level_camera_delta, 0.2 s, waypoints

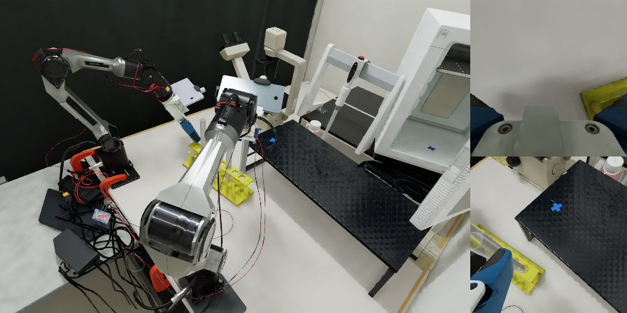R 66 508 652, 13 72 68, 98 1 -20, 17. L -121 691 906, 50 84 18, 46 -8 -88, 142. Camera 761, 5 67 74, 100 -7 0

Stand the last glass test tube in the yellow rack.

R502507506500501502483 L493507497500501503500
